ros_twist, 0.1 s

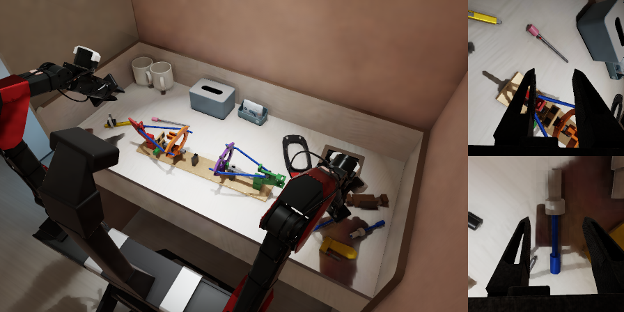R 388 -415 51, 31 -21 -93, -56 -83 0, 44. L 346 343 199, 70 4 -71, 62 -52 59, 30. Camera -192 -428 854, 57 35 -74, 52 -85 0

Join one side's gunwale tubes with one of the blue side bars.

right_twist: {linear: {x: 0.014, y: -0.010, z: -0.061}, angular: {x: 0.00, y: 0.00, z: 0.00}}
right_gripper: {position: 0.045}
left_twist: {linear: {x: 0.000, y: 0.000, z: 0.000}, angular: {x: 0.00, y: 0.00, z: 0.00}}
left_gripper: {position: 0.030}
